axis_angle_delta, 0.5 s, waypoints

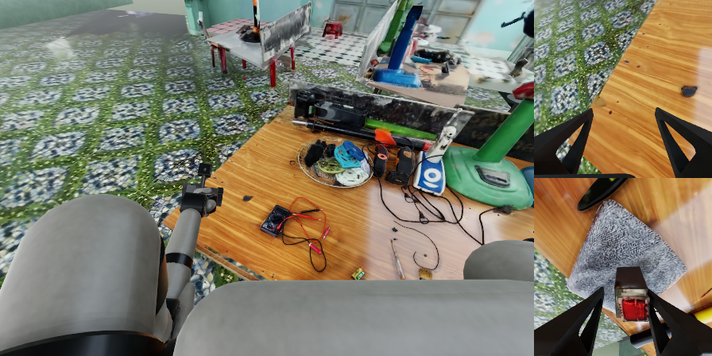R 115 -489 49, 0 1 -100, 52 -85 -1, 57. L 587 287 121, 74 15 -66, 1 -98 -21, 89. Base. Camera 64 58 739, 70 -1 -72, -1 -100 0

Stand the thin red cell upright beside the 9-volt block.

right position: 5.0 3.6 5.2; rotation: 0.24 -0.34 0.91 20.3; gripper: 5.8
left position: 0.0 0.0 0.0; rotation: -0.61 -0.40 -0.69 0.1
base: 0.0 0.0 -0.1
